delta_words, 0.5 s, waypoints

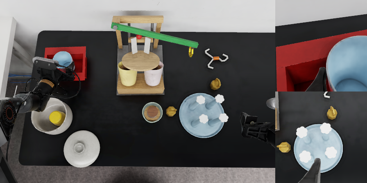R 316 532 84, 6 84 54, 99 0 -11, 86. L -295 787 353, 19 49 85, 97 1 -23, 72. Camera 859, 0 96 28, 100 0 0

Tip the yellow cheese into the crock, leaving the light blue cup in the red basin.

R right 0 tipaway 0 close 1 L down 1 tipaway 0 open 12
